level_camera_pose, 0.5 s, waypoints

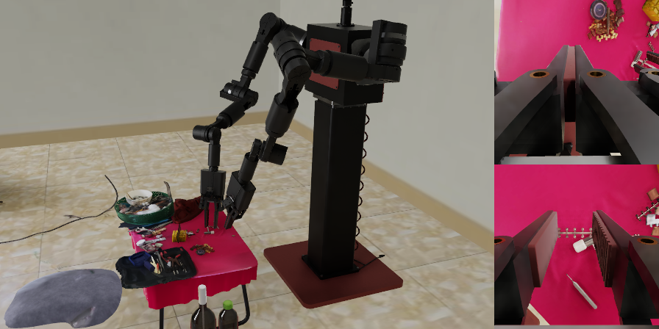R -144 898 1767, -6 98 -18, -95 0 32, 29. L -66 797 1561, -25 91 34, -52 -42 75, 0. Camera 956, 0 34 94, 100 0 0
R464725692494598482405500532029 L484699640475591534448458575000

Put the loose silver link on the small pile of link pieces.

R446729700483598486437500578027 L484700640475591534448458574000
